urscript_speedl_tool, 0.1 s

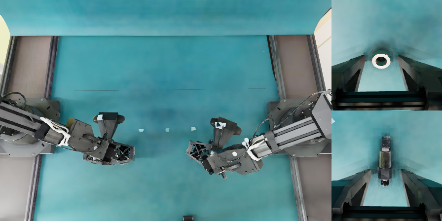R 153 788 70, 7 98 19, 93 0 -37, 40. L -166 791 63, -1 100 1, 100 1 -1, 46. Camera 808, 1 96 27, 100 -1 0

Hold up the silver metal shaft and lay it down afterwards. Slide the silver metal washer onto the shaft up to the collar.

speedl(in_tool([-0.006, -0.001, 0.011, -0.02, 0.01, 0.04]), a=5) # right
rq_move(255) # right
speedl(in_tool([0.006, -0.001, 0.011, 0.00, 0.00, 0.00]), a=5) # left
rq_move(253) # left
